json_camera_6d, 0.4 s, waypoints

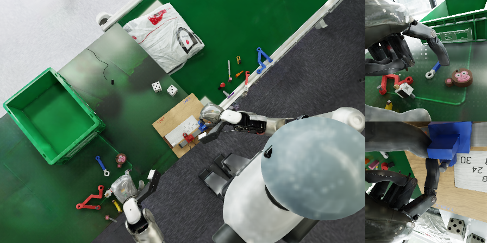R 108 12 1208, -15 28 95, -82 -58 4, 0, tips 87 111 101, 39 123 126, 15 103 70, -4 109 76, -20 105 68. L -206 248 1063, 1 -6 100, 67 75 3, 56, tips 98 -97 97, 41 -161 135, 15 -101 70, -3 -112 70, -17 -107 70. Camera 1236, -1 -18 -98
{"right": {"position": [0.108, 0.012, 1.208], "rotation": [-0.558, 0.768, -0.313, -0.816, -0.577, 0.040], "gripper": 0.000, "thumb": [0.087, 0.111, 0.101], "index": [0.039, 0.123, 0.126], "middle": [0.015, 0.103, 0.070], "ring": [-0.004, 0.109, 0.076], "little": [-0.020, 0.105, 0.068]}, "left": {"position": [-0.206, 0.248, 1.063], "rotation": [0.746, -0.664, -0.049, 0.666, 0.746, 0.034], "gripper": 0.056, "thumb": [0.098, -0.097, 0.097], "index": [0.041, -0.161, 0.135], "middle": [0.015, -0.101, 0.070], "ring": [-0.003, -0.112, 0.070], "little": [-0.017, -0.107, 0.070]}}

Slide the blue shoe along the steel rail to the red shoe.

{"right": {"position": [0.102, 0.016, 1.207], "rotation": [-0.558, 0.769, -0.312, -0.816, -0.576, 0.038], "gripper": 0.000, "thumb": [0.087, 0.110, 0.102], "index": [0.039, 0.123, 0.126], "middle": [0.015, 0.103, 0.070], "ring": [-0.004, 0.109, 0.076], "little": [-0.020, 0.105, 0.068]}, "left": {"position": [-0.206, 0.248, 1.063], "rotation": [0.746, -0.664, -0.049, 0.665, 0.746, 0.035], "gripper": 0.060, "thumb": [0.098, -0.097, 0.097], "index": [0.041, -0.161, 0.135], "middle": [0.015, -0.101, 0.070], "ring": [-0.003, -0.112, 0.070], "little": [-0.017, -0.107, 0.070]}}
